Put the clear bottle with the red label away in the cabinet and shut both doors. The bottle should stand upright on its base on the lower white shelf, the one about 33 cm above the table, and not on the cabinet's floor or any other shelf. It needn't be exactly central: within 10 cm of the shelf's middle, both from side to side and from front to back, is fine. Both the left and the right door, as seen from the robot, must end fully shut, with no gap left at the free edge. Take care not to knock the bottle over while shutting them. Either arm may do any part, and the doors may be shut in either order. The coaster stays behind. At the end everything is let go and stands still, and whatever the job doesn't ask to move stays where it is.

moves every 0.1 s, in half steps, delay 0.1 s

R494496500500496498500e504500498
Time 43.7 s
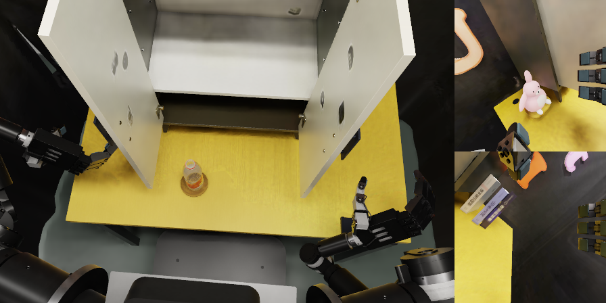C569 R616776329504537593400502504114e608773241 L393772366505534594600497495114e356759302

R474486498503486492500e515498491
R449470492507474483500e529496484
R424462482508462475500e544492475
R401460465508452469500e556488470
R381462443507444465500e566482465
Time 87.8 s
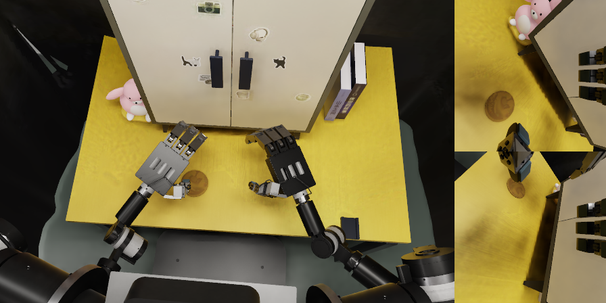C569 R527791344465593511477503403112e628770249 L472796348501597525497475597114e406763230

hold
hold
hold
hold
hold
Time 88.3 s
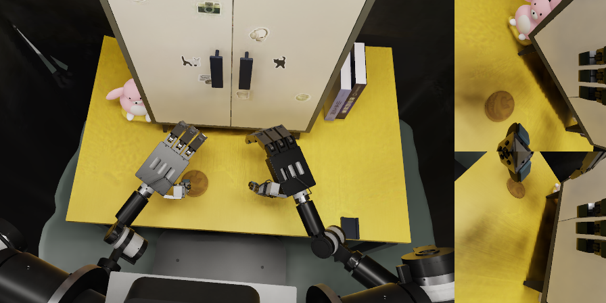C569 R527791344465593511477503403112e628770249 L472796348501597525497475597114e406763230

done
